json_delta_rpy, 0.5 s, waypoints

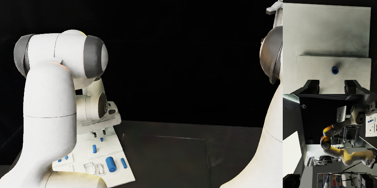R 401 -310 615, -40 91 -10, 4 -10 -99, 78. L 530 251 74, 0 -3 -100, 41 -91 2, 33. Camera -387 31 880, 84 3 -54, 4 -100 0

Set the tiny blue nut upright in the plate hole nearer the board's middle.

{"right": {"position": {"x": 0.1, "y": 0.0, "z": 0.0}}, "left": {"position": {"x": 9.4, "y": -3.6, "z": -25.4}, "rotation": {"roll": 1.6, "pitch": 0.1, "yaw": -2.4}, "grip": 0.43}}
